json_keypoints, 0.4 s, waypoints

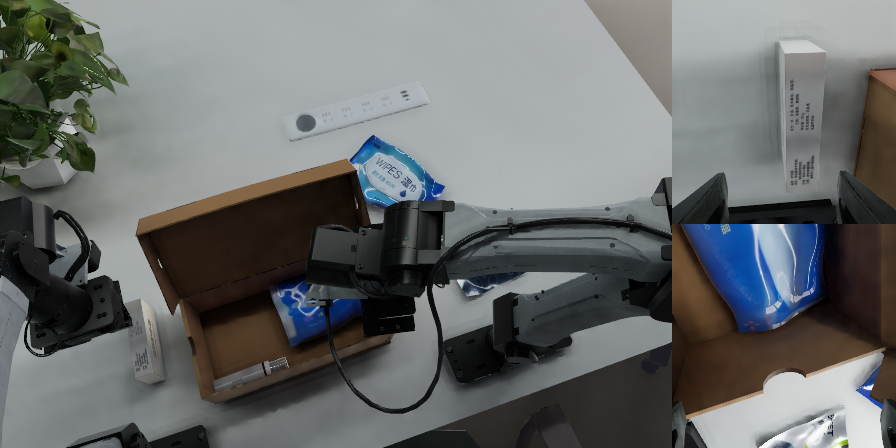R 127 -108 133, 24 -3 -97, 95 -20 24, 98. L 186 272 130, -1 -7 -100, -1 -100 7, 56. Camera -75 21 827, 40 -13 -91, -32 -95 0
{"right": {"points": [98.5, -104.8, 249.5, 71.4, -96.4, 118.8, 183.3, -119.7, 147.2]}, "left": {"points": [187.2, 280.8, 249.2, 186.1, 234.3, 132.3, 186.7, 309.8, 126.8]}}

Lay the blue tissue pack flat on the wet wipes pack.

{"right": {"points": [108.8, -80.6, 247.7, 73.5, -72.7, 119.0, 189.5, -76.7, 141.1]}, "left": {"points": [187.2, 280.8, 249.2, 186.1, 234.2, 132.3, 186.7, 310.0, 126.7]}}
